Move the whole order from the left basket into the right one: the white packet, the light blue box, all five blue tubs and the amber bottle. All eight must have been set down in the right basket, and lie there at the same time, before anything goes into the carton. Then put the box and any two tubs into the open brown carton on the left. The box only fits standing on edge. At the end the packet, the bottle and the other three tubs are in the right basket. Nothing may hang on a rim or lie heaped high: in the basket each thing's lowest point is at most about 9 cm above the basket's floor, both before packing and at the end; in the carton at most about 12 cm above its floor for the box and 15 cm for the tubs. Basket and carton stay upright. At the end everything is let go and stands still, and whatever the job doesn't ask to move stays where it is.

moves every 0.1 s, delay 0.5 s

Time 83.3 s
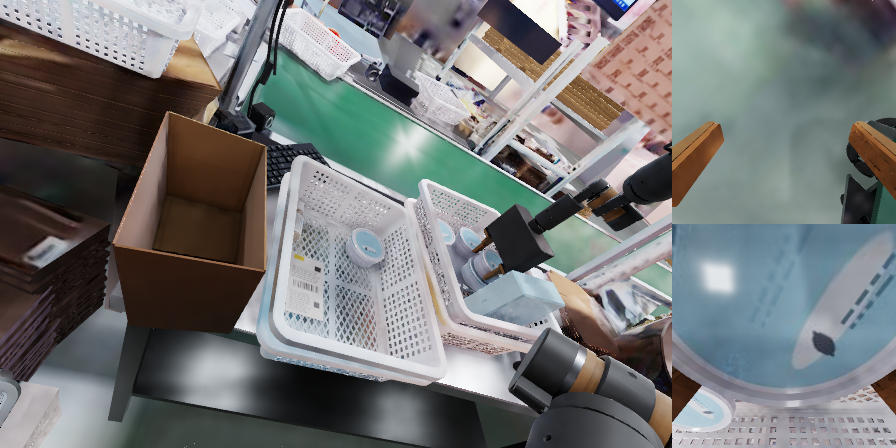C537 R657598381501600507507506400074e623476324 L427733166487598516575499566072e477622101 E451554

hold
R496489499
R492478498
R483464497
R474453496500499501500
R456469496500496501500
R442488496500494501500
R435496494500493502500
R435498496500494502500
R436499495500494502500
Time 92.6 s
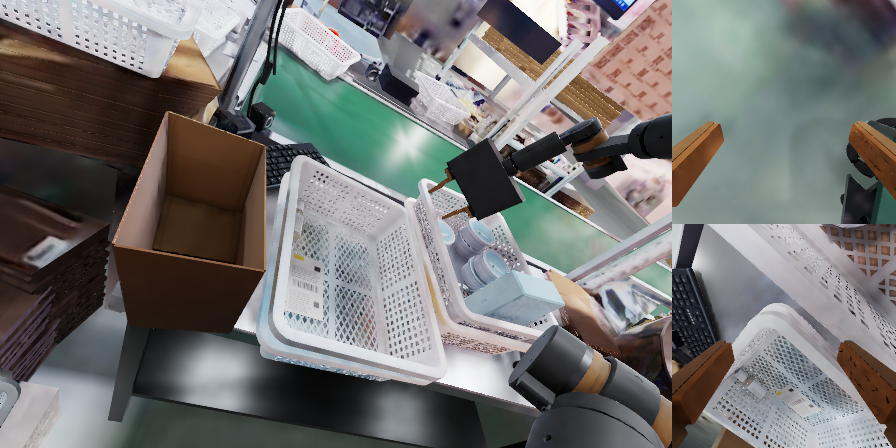C537 R603578389473595516568530433058e621468312 L427733166487598516575499566072e477622101 E451554

R446504482507474507495e506510518
R455520485504483505500
R461535489501493503500
R476536493500497501500
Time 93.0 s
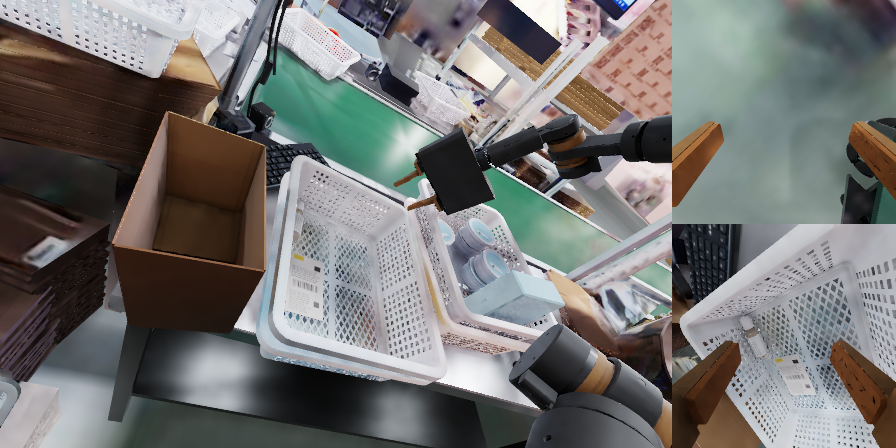C537 R577577380458590512584544467050e626469310 L427733166487598516575499566072e477622101 E451554

R488531498
R495517499
R499504500
hold
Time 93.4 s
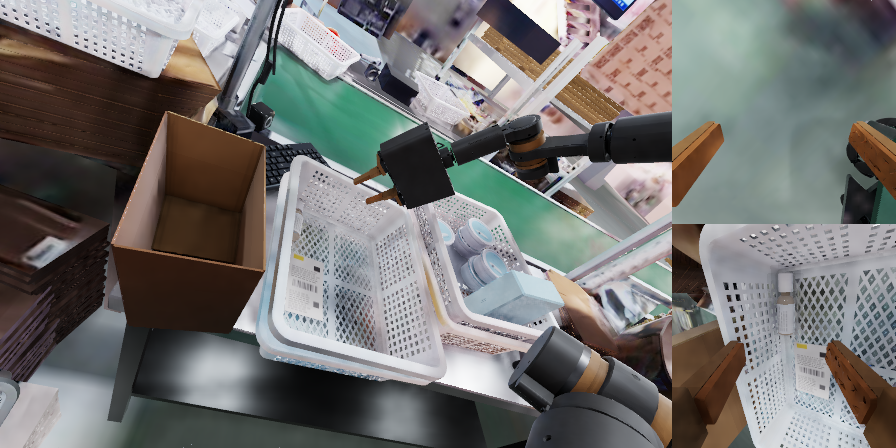C537 R555583373448585505585552497045e628473318 L427733166487598516575499566072e477622101 E451554

hold
hold
hold
R491514500
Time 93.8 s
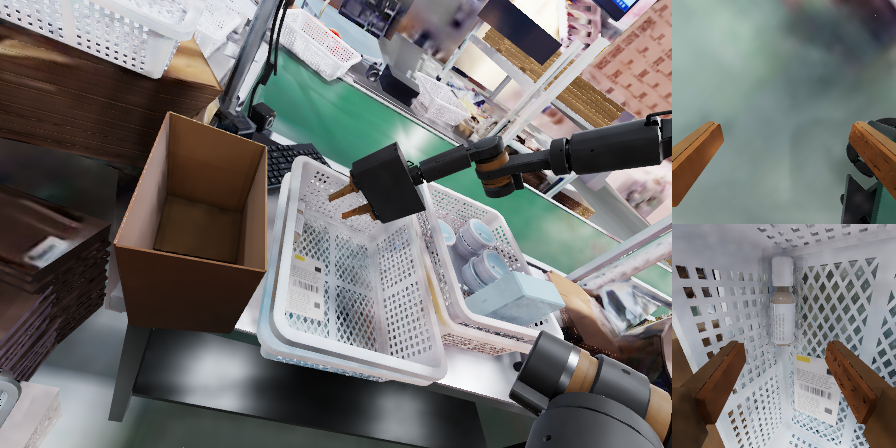C537 R550594372448585504585552498045e627479328 L427733166487598516575499566072e477622101 E451554

R482529500500500502500
R481533499
R481532499499500502500
R485525499
R490517499
R491514500
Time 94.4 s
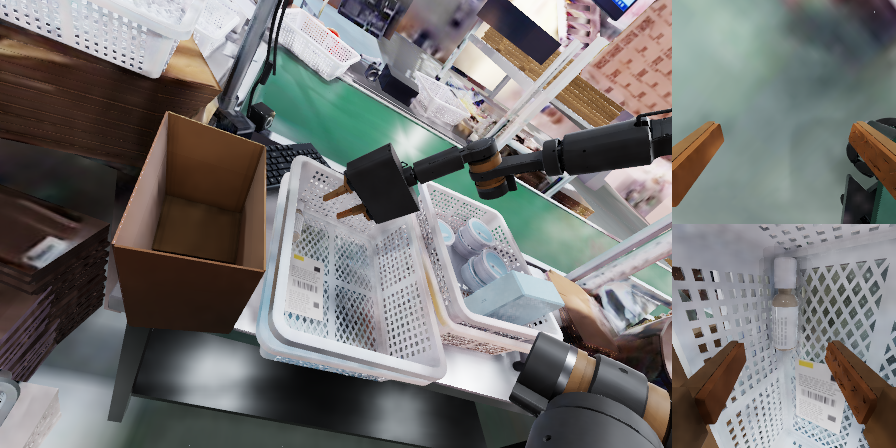C537 R547597373447585505585553499045e626482332 L428733166487598516575499566072e477622101 E451554

R491514500
R495508500500500500474
R500502500499500500474
R500500500500500500483
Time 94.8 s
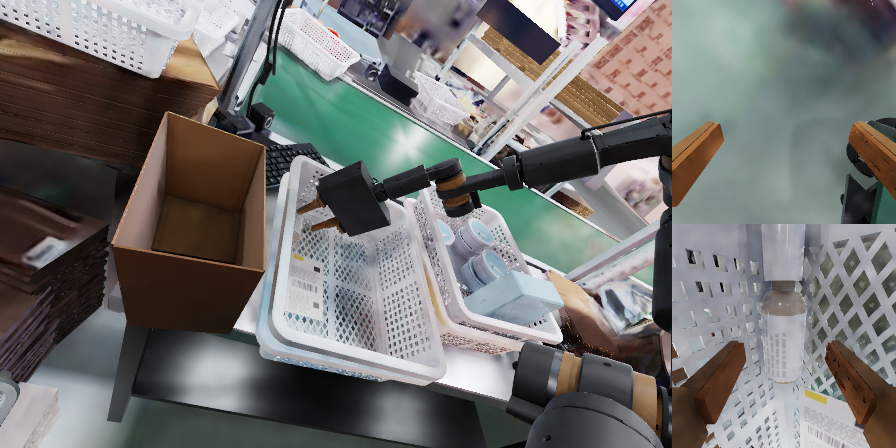C537 R540609372445584504584555499045e626492343 L428733166487598516575499566072e477622101 E451554

R500500500500500500490
R500499499500500501490
R500500500500500500490
hold
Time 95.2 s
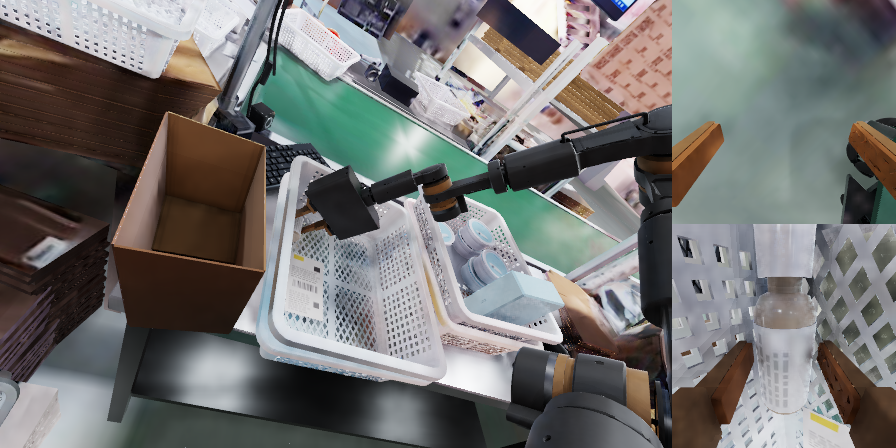C537 R537613372445584504584555499033e624496347 L428733166487598516575499566072e477622101 E451554

hold
hold
hold
R510485500
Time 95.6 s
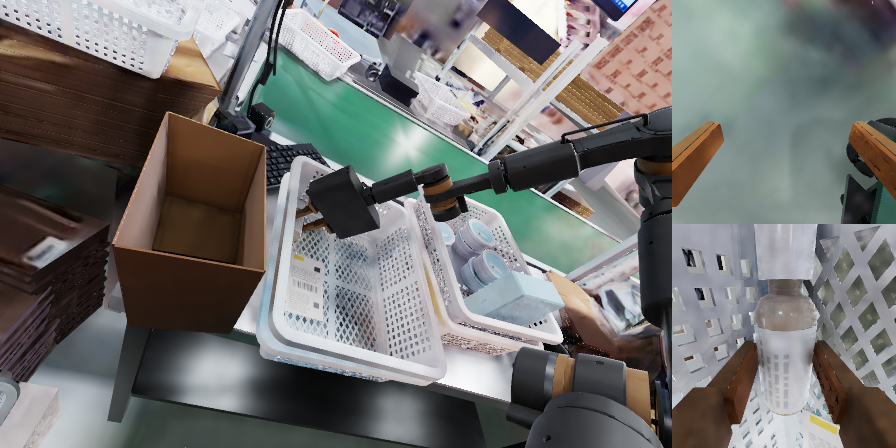C537 R537613372445583504583555498029e625496347 L428733166487598516575499566072e477622101 E451554

R519471499
R527456500
R534447499
R539446501
R542449501
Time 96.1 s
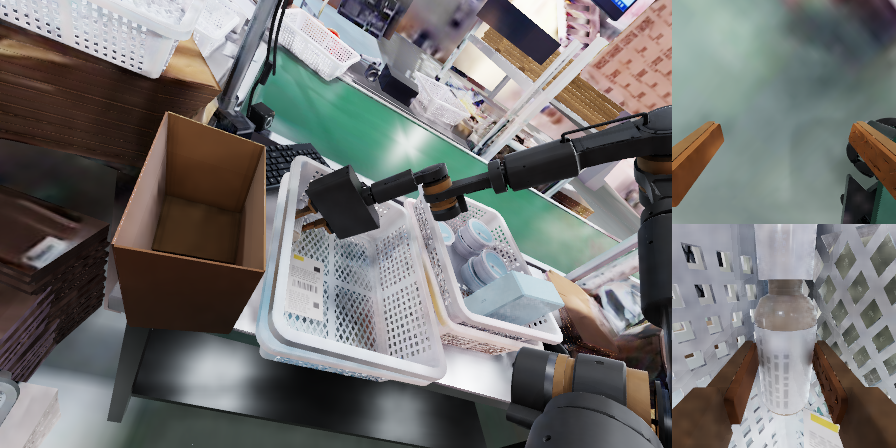C537 R538612372445583503583555498029e625494345 L428733166487598516575499566072e477622101 E451554

R543461501499509498490
R545472503497517496490
R544481504495522494490
R543486504493525492490e474477467
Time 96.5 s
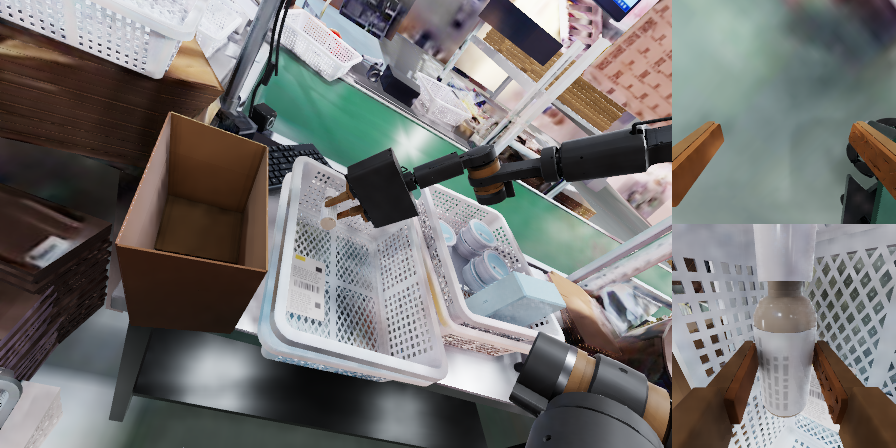C537 R550594371445583503583555498029e630481329 L427733166487598516575499566072e477622101 E451554

R545491503493526492490
R547494504494526492490
R548495503493526492490
R547495503493526492490
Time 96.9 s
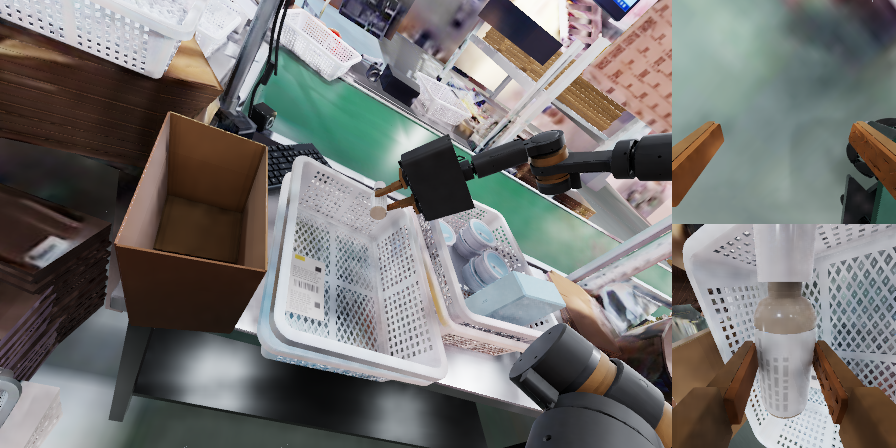C537 R567580371448585507584552486029e635473311 L427733166487598516575499566072e477622101 E451554

R547495503493526492490
R548494504493526492490
R547495503492526492490
R547496503493526492490
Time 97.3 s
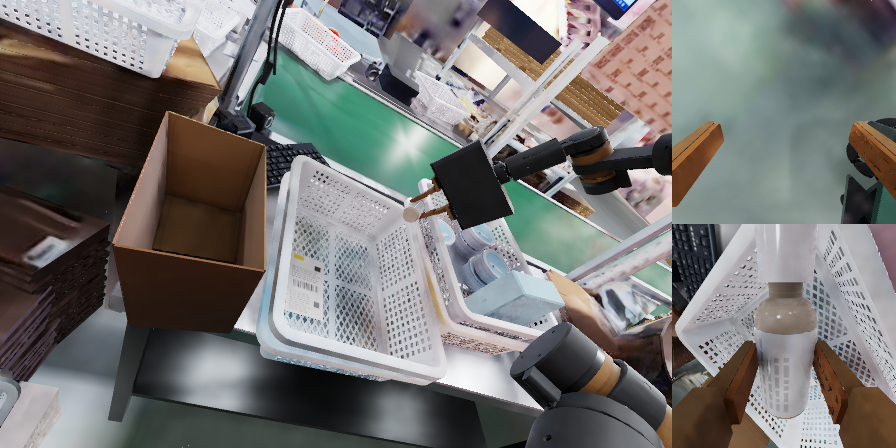C537 R589575373465592516574538444029e622464299 L427733166487598516575499566072e477622101 E451554

R542501502493526492490
R537505503492526492490
R532523504494518494490
R529540504497510496490
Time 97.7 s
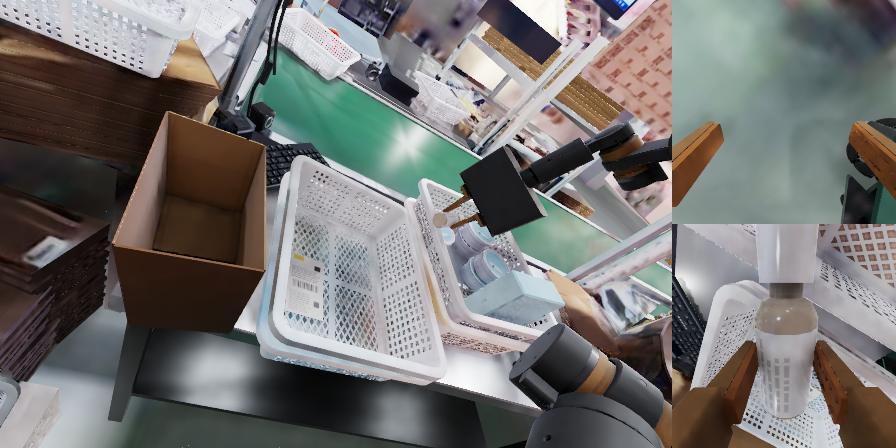C537 R609574374482597515548522415029e609462299 L427733166487598516575499566072e477622101 E451554

R515552502498505499490
R504560502
R500547501
R499532499
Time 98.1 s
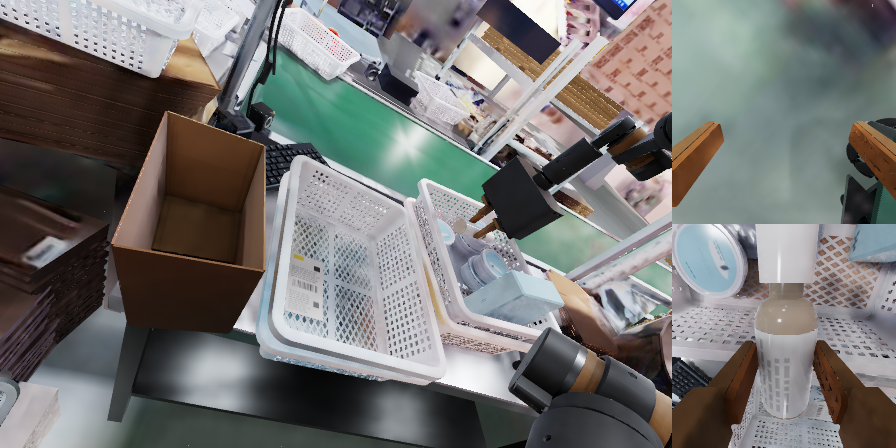C537 R626576376498600508514509401029e599465310 L427733166487598516575499566072e477622101 E451554

R500523500
R500518500
R500509500500500500518
R500502500500500500518
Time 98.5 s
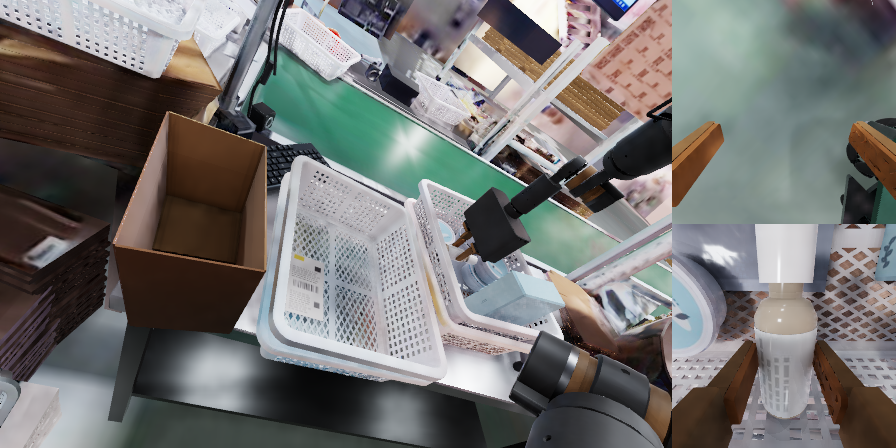C537 R633597378501600506507506400029e604472323 L427733166487598516575499566072e477622101 E451554

R500500500500500500511
hold
hold
hold
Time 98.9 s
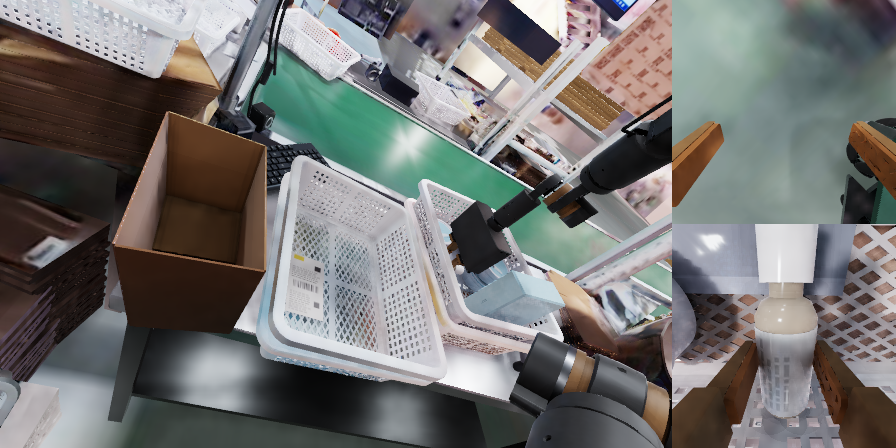C537 R633606378501600506507506400032e608476328 L427733166487598516575499566072e477622101 E451554

hold
hold
hold
hold
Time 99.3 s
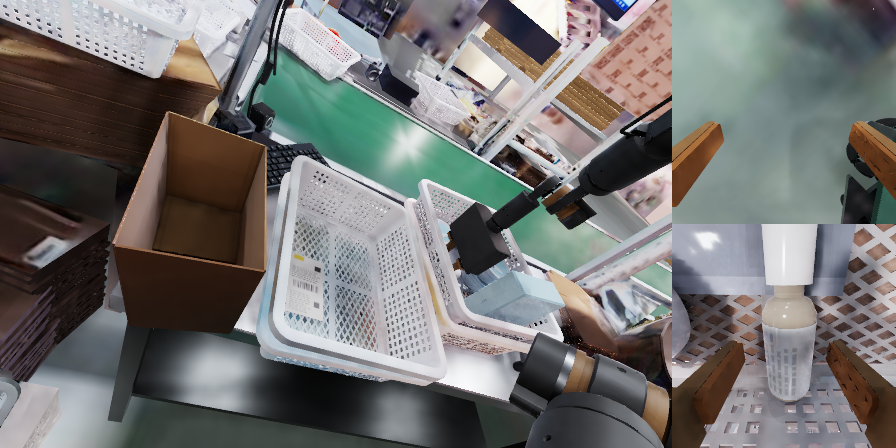C537 R633607378501600506507506400046e608476329 L427733166487598516575499566072e477622101 E451554

R499487504
R498474507
R497465524501500500512
R495462538501500500512
R494462543501499499514
R494464543500499499510
R496472534500500499508
R499481526501500499505
R499491512
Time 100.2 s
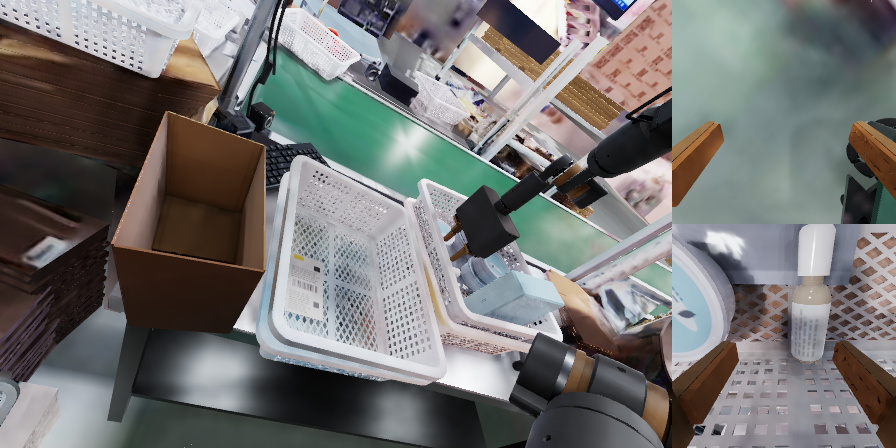C537 R631598382499600506507506400053e604474327 L427733166487598516575499566072e477622101 E451554

R500497503
hold
hold
hold
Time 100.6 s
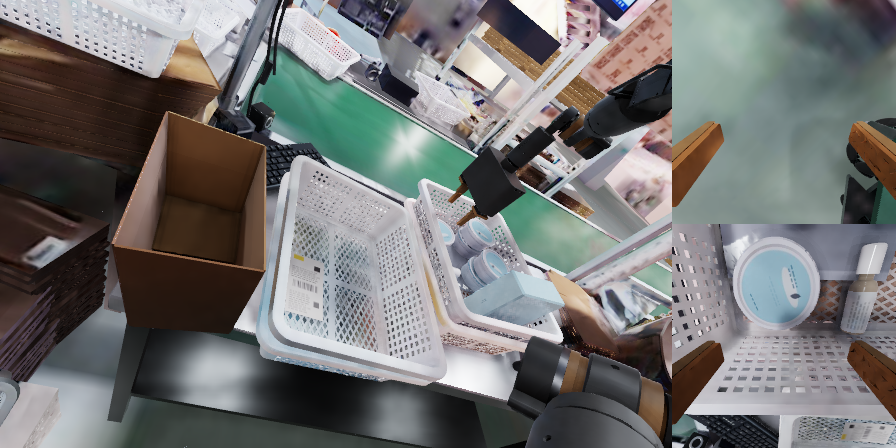C537 R628582401501600506508506400071e598477332 L427733166487598516575499566072e477622101 E451554

R497515501
R493529501500502500500
R490538500
R489542501500502500500
R494538501
R498532500
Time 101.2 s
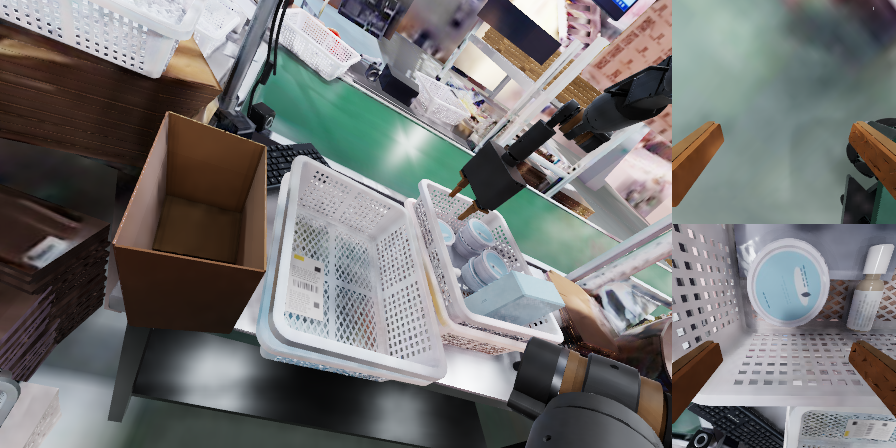C537 R628581403501600507507507400072e598479333 L427733166487598516575499566072e477622101 E451554

R503524500
R506519500
R510511501
R512505500
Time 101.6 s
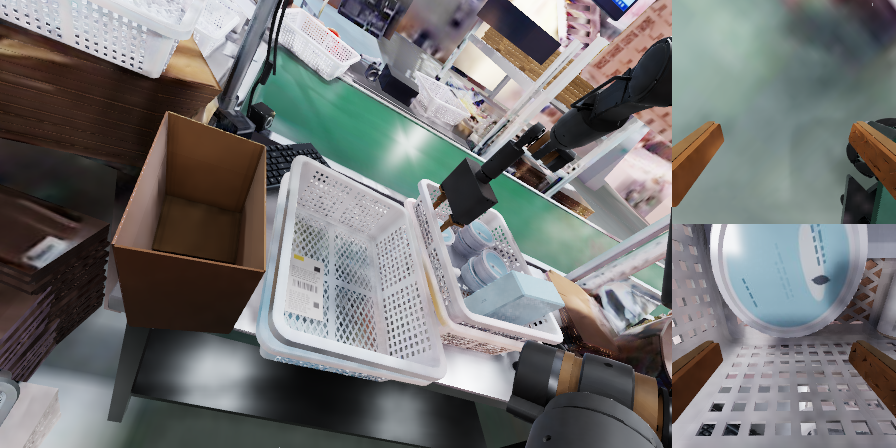C537 R624597404502600507504507400072e596484339 L427733166487598516575499566072e477622101 E451554

R507501500
hold
R500499500500500500487
R500500501500500500487
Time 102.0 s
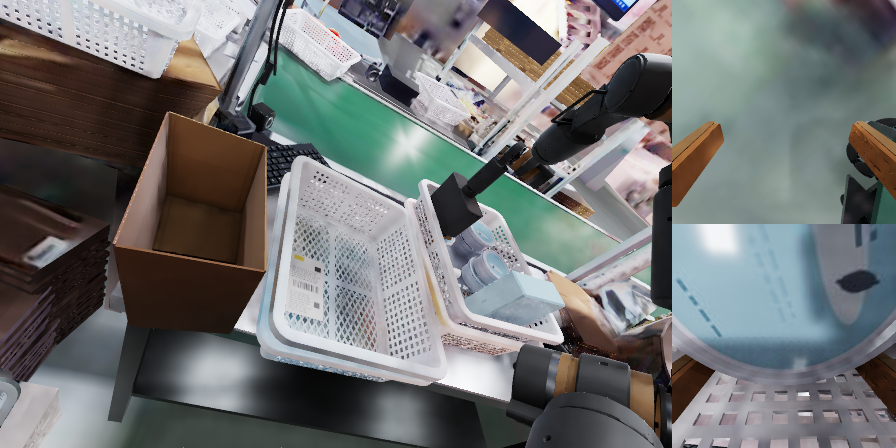C537 R626608404501600506504506400072e598488343 L427733166487598516575499566072e477622101 E451554

R500500501500500500489
R500499500500500500489
R500499500500500500489
hold
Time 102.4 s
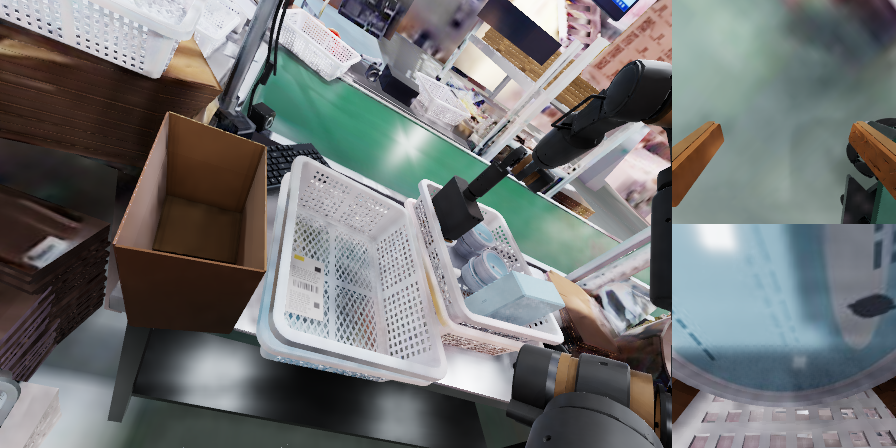C537 R628609404501600506504506400072e600489344 L427733166487598516575499566072e477622101 E451554

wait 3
R497498501500504500514
R493496502500507501500
R497497504500509501500
R504499504500511500500
R509501501500506500500
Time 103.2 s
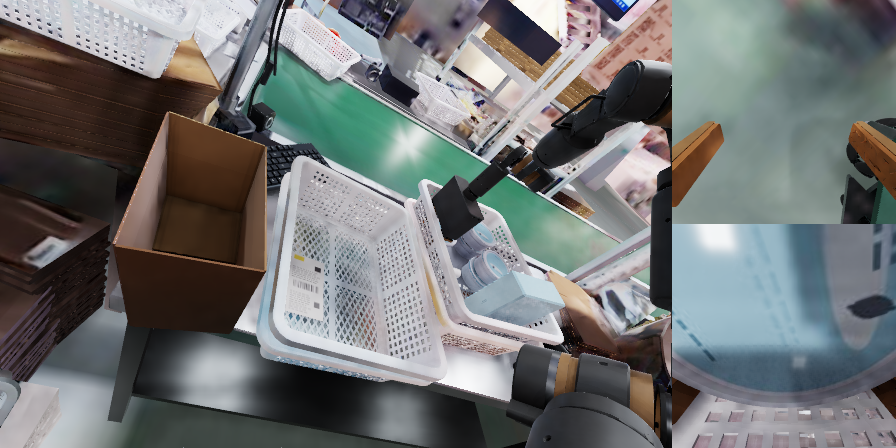C537 R628609404501600506504506400071e600489344 L427733166487598516575499566072e477622101 E451554

R512501499
R507500499
hold
R500499500500500500486
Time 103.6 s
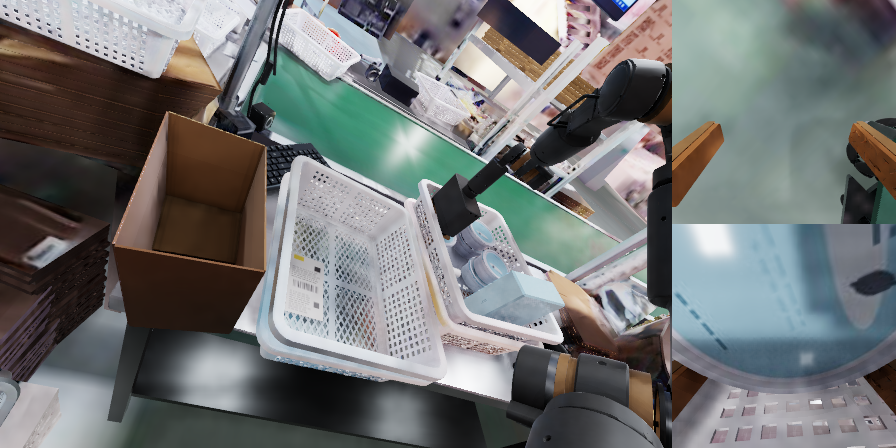C537 R627608405501600506492506401074e599490345 L427733166487598516575499566072e477622101 E451554

R500500500500500500486
R500500500501500500488
R500499500500500500490
R500499500500500500490
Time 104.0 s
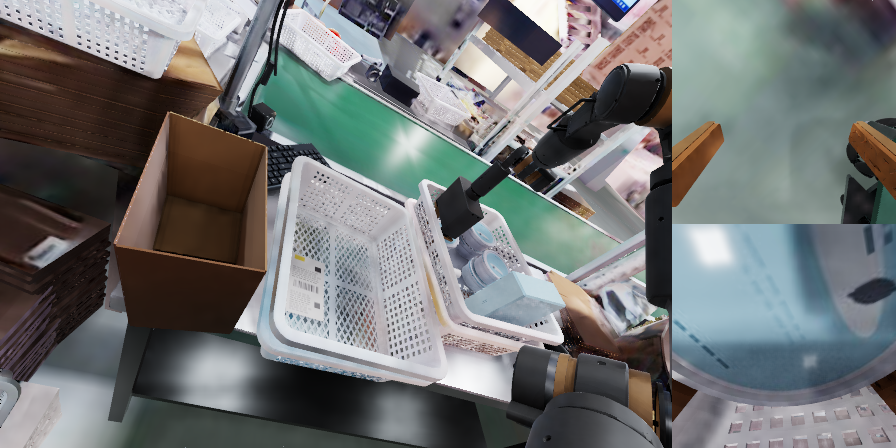C537 R630608405501600505489505401074e599491345 L427733166487598516575499566072e477622101 E451554

R500500501501500500490
hold
hold
hold
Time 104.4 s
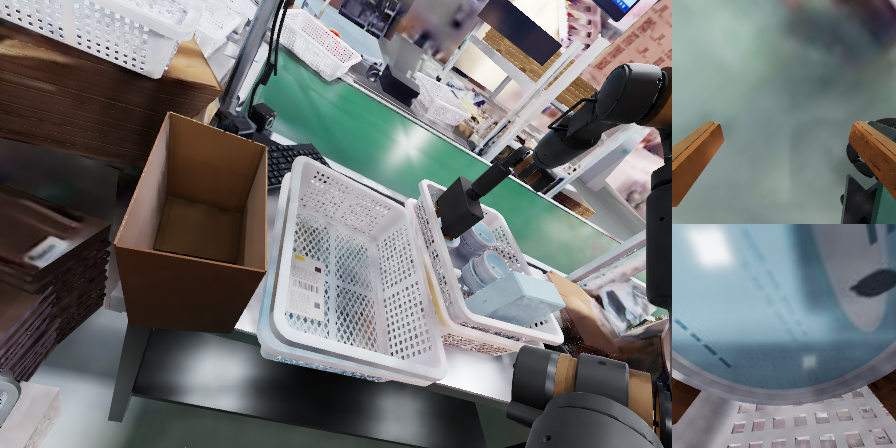C537 R630608405501600506489506401070e600491345 L427733166487598516575499566072e477622101 E451554

hold
R498486498
R495472497
R495470498
R495472498
R497484499
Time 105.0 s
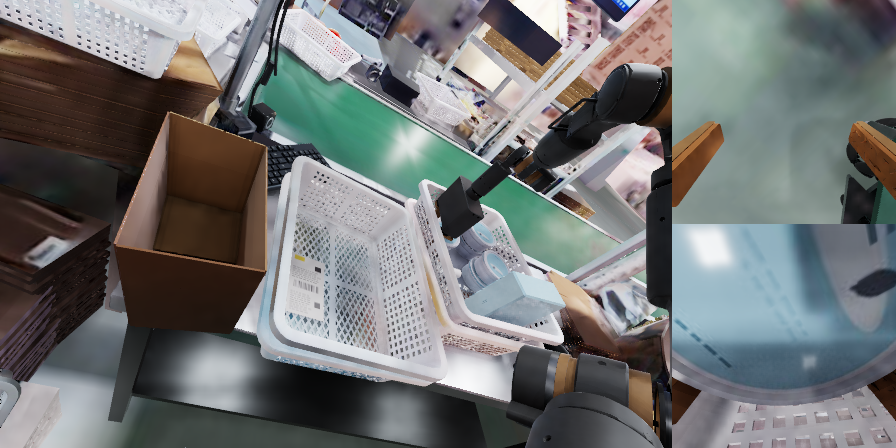C537 R630608405501600506489506401070e599490345 L427733166487598516575499566072e477622101 E451554

R500496501
hold
hold
R500484499
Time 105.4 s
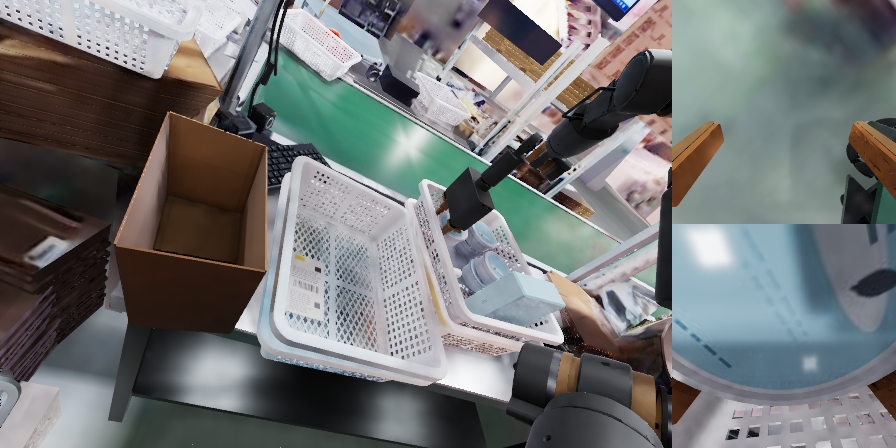C537 R629598404501600506489506401070e598486341 L427733166487598516575499566072e477622101 E451554

R499468498
R497451497
R496441496
R481448490
R466458482501498500490
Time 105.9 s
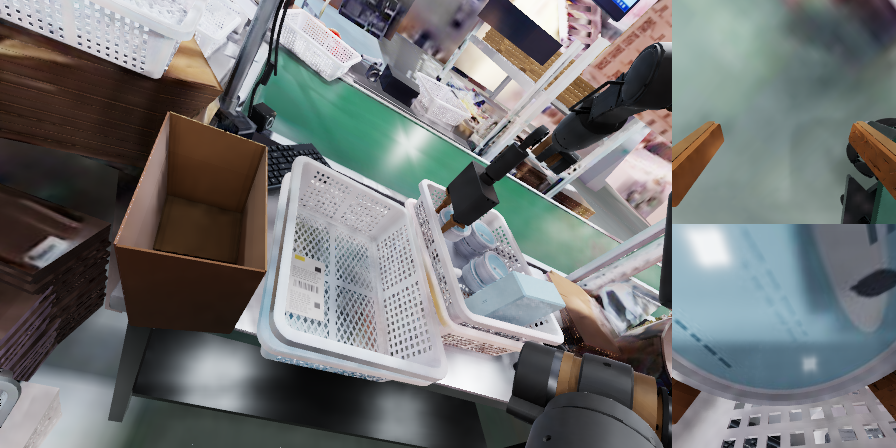C537 R628595403501600506489506401070e596484338 L427733166487598516575499566072e477622101 E451554

R453476477501497500490
R446491475502497500490
R444495472501497500490
R444496472501497500490
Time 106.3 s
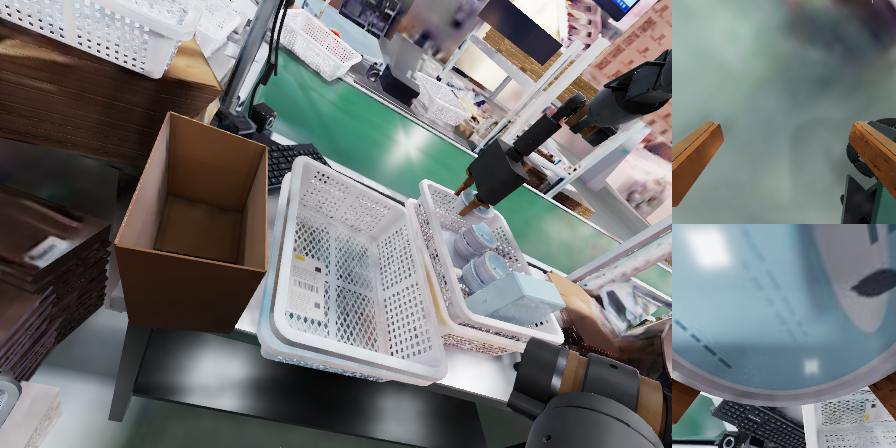C537 R627577402501600505489505401070e595478332 L427733166487598516575499566072e477622101 E451554

R444496473501496500490
R444496473501496500490
R445496473501497500490
R445496473501497500490
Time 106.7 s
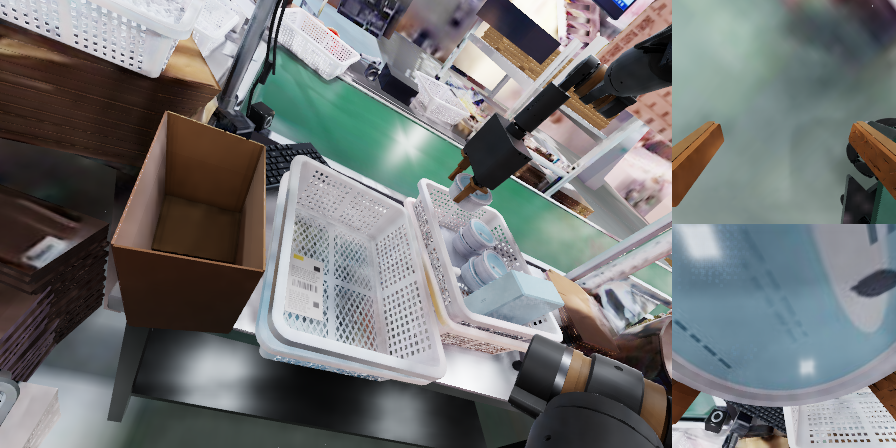C537 R606565390501600507492507401070e581470316 L427733166487598516575499566072e477622101 E451554

R445496473502496500490
R444497472501496500490
R444496472501497500490
R445496473502497500490
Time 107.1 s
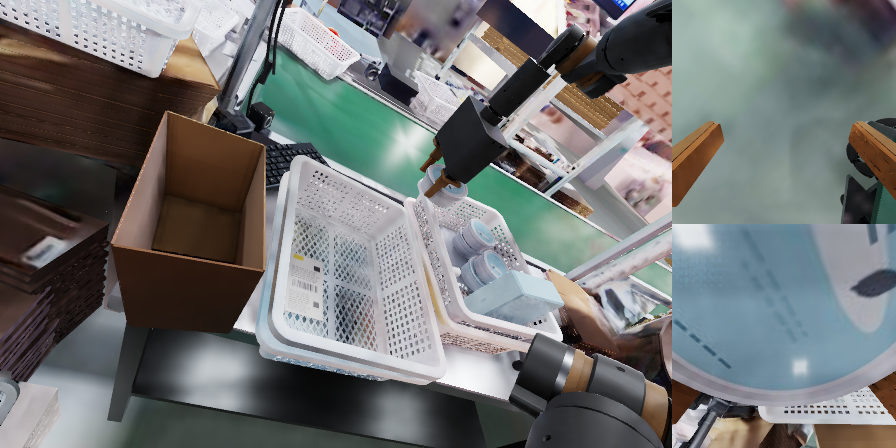C537 R581564379500600508497508400070e567468300 L427733166487598516575499566072e477622101 E451554

R445497473501496500490
R446496474501496500490
R445496473502496500490
R445497473501496500490
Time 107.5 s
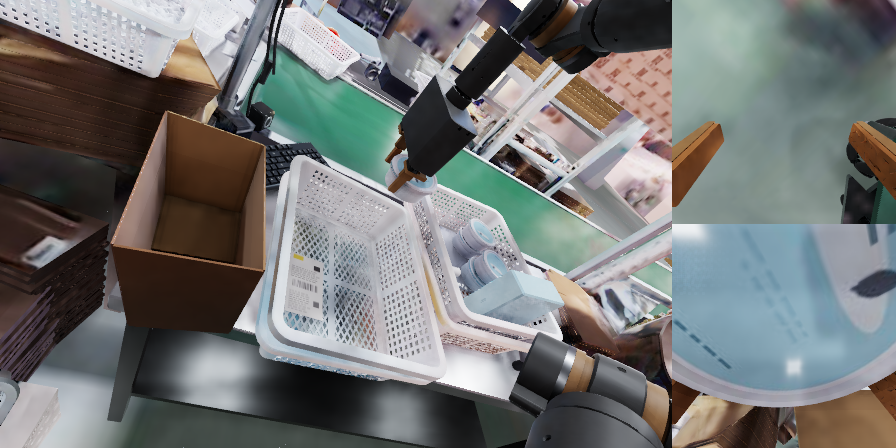C537 R557563366500600510501510400070e555470285 L427733166487598516575499566072e477622101 E451554

R445497473501497500490
R445497473502497500490
R445497473501496499490
R445497473501496499490
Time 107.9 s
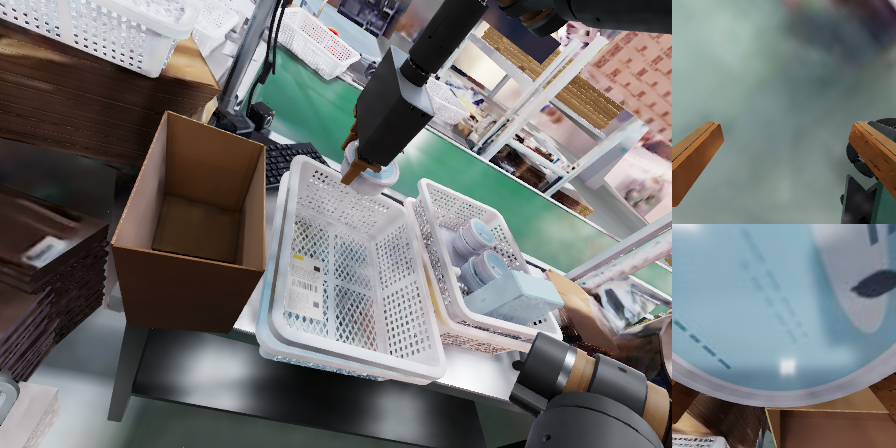C537 R533561355498599511505511401070e547475271 L427733166487598516575499566072e477622101 E451554

R447507476502496500490
R450516478502496500490
R468533487
R486547498
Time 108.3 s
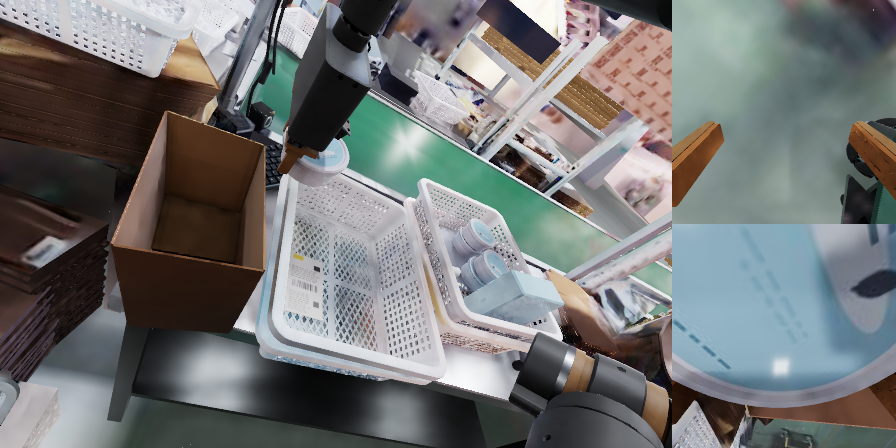C537 R509559343498599513510513401070e541481262 L427733166487598516575499566072e477622101 E451554

R498552503
R503552506
R505549511501496501490
R506544514503491501490
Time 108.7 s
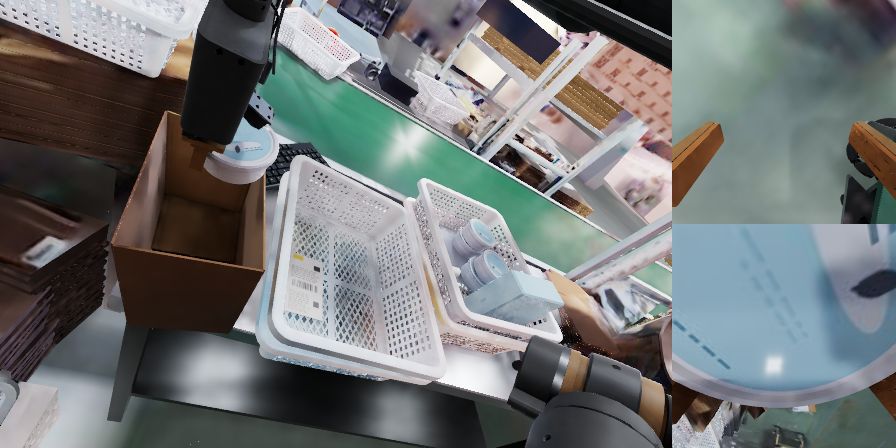C537 R487564333497599515515515402070e534488259 L427733166486598516575499566072e477622101 E451554

R506540518504488501490
R506538520505486501490e497500521
R505539515504492501490
R504541509
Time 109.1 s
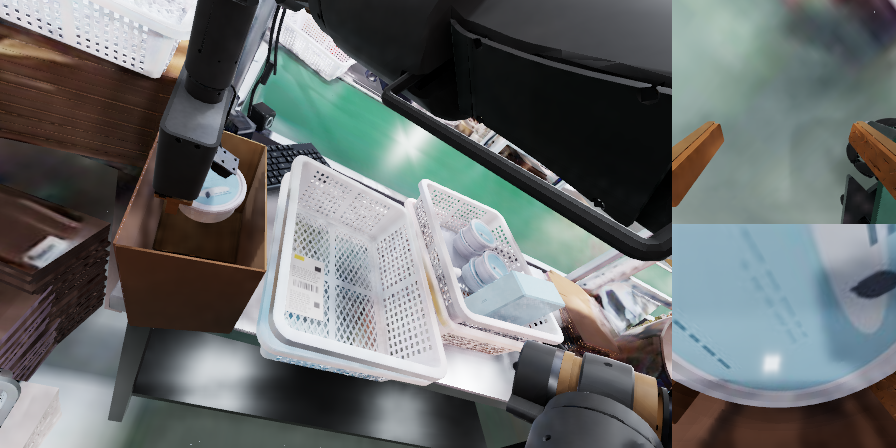C537 R485586335496599516517516403070e529494261 L427733166487598516575499566072e477622101 E451554

R504533505
R503523502
R502518502
R502517502
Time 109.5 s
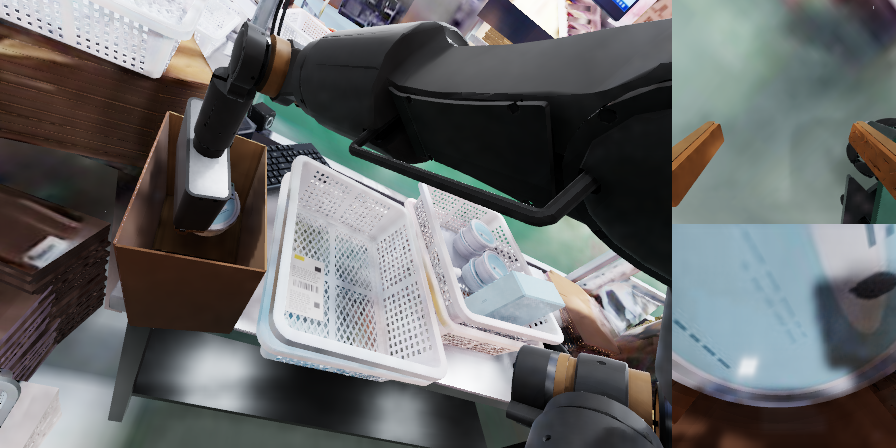C537 R487604344491597523533524409071e526496268 L427733166487598516575499566072e477622101 E451554

R501509501500499500514
hold
hold
hold
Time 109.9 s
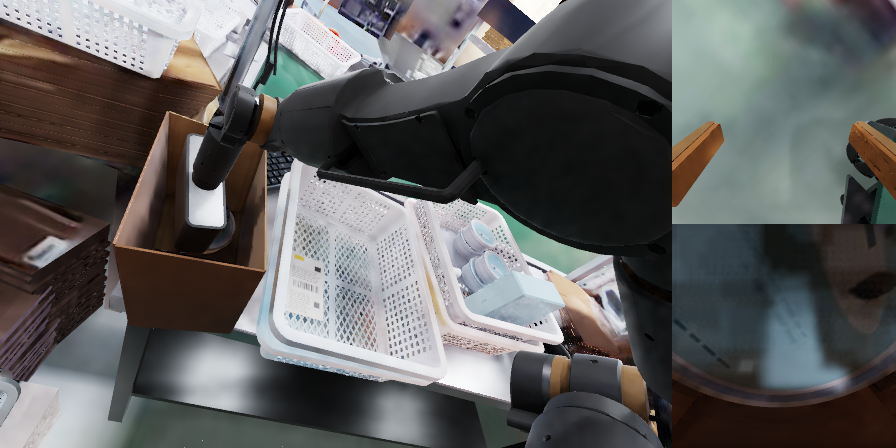C537 R489617346491597523534524409071e523500274 L427733166487598516575499566072e477622101 E451554

hold
hold
hold
hold
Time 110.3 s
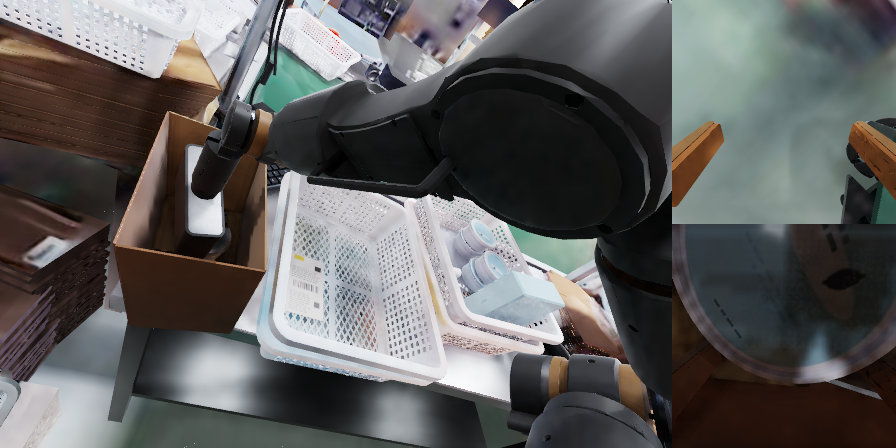C537 R489620346491597522535524409073e522501276 L427733166487598516575499566072e477622101 E451554

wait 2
R495489497
R491479494
R492459493
R494442492
R493435493
R494435493
R495435493
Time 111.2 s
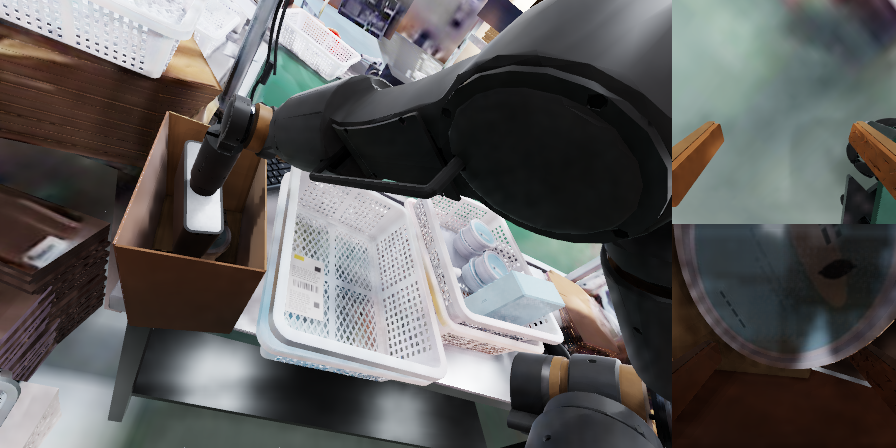C537 R488618345491597522534524409073e523500274 L427733166487598516575499566072e477622101 E451554

R497435494
R515444501500501500500
R532452509500502500500
R547474516499503500500e523476505
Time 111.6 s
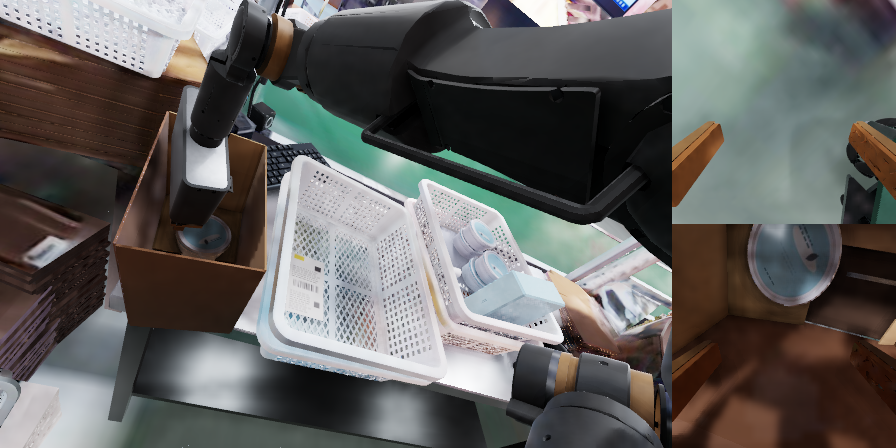C537 R485594341491597521535523409073e529493265 L427733166487598516575499566072e477622101 E451554

R556492522498503500500e523477511
R560499523498504500500
R560502523498504500500
R560501523498504500500
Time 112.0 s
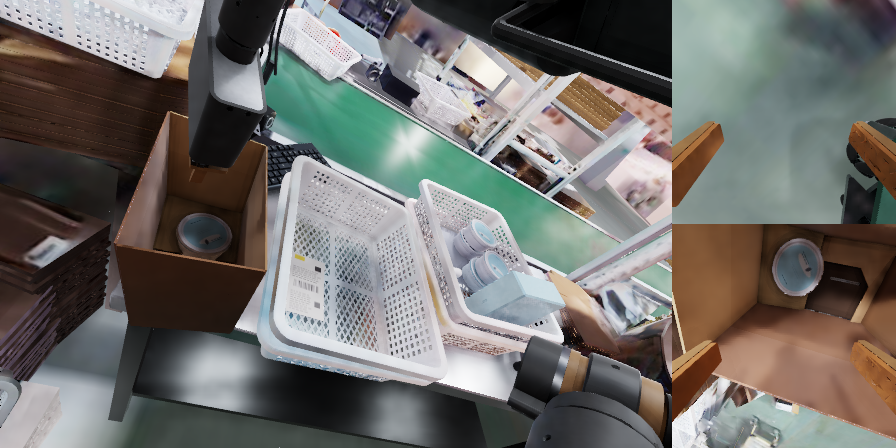C537 R489569339492597522535523409073e536486260 L427733166487598516575499566072e477622101 E451554

R559501523498503500500
R559501523498503500500
R560502523498504500500
R559502522498504500500
